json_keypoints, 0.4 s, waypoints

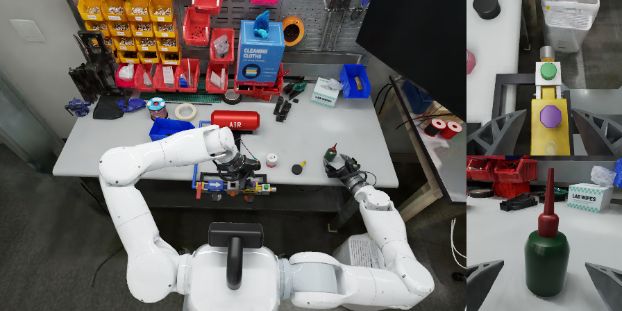R 566 -420 41, 91 33 -26, 34 -94 0, 75. L 400 -61 71, 1 -47 -88, -100 0 0, 44. Camera -143 2 1061, 56 2 -83, 5 -100 1
{"right": {"points": [456.9, -459.1, 73.1, 549.5, -375.0, 41.3, 581.9, -464.0, 41.4]}, "left": {"points": [399.1, -4.5, 176.8, 368.0, -60.8, 70.6, 431.6, -60.5, 70.9]}}

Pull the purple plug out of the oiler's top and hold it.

{"right": {"points": [472.4, -454.8, 70.2, 564.9, -370.3, 38.7, 597.5, -460.5, 38.5]}, "left": {"points": [399.4, -6.4, 173.7, 389.2, -62.6, 67.7, 409.2, -62.5, 67.6]}}
